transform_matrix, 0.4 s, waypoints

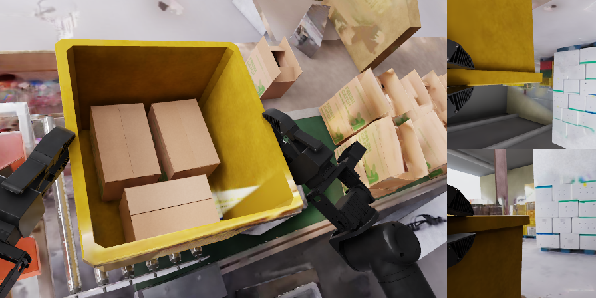R 418 -235 443, 94 33 -5, -5 -1 -100, 23. L 453 131 445, 73 -68 -4, 4 -2 100, 22. Camera 199 170 935, 30 -48 -82, -39 -85 35
right matrix: 0.334 -0.050 0.941 0.418 -0.943 -0.011 0.334 -0.235 -0.006 -0.999 -0.051 0.443; gripper: 0.023
left matrix: 0.684 0.036 0.729 0.453 0.729 -0.019 -0.684 0.131 -0.011 0.999 -0.039 0.445; gripper: 0.022

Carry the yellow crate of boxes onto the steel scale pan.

right matrix: 0.336 -0.005 0.942 0.420 -0.942 -0.004 0.336 -0.233 0.002 -1.000 -0.007 0.491; gripper: 0.000
left matrix: 0.684 0.011 0.729 0.454 0.729 -0.001 -0.684 0.131 -0.007 1.000 -0.008 0.490; gripper: 0.000
